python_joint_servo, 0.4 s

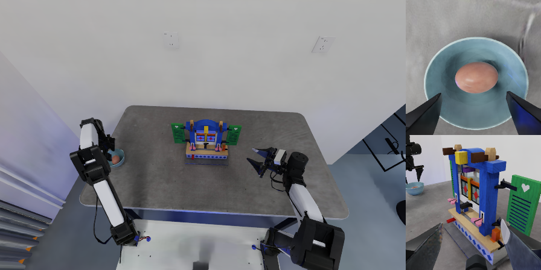R joints -14 70 37 17 -70 -15, 326 -214 243, 54 83 -13, 84 -55 -4, 59. L joints 30 130 118 -77 1 -71, 382 524 83, -2 -1 -100, 98 21 -2, 67. Camera -105 -5 890, 64 3 -77, 5 -100 1
right.servo_j([-0.236, 1.220, 0.653, 0.296, -1.224, -0.255])
right.gripper.move(0.059)
left.servo_j([0.528, 2.269, 2.051, -1.347, 0.024, -1.247])
left.gripper.move(0.067)

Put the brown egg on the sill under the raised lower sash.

right.gripper.move(0.060)
left.servo_j([0.525, 2.266, 1.938, -1.216, 0.024, -1.276])
left.gripper.move(0.068)
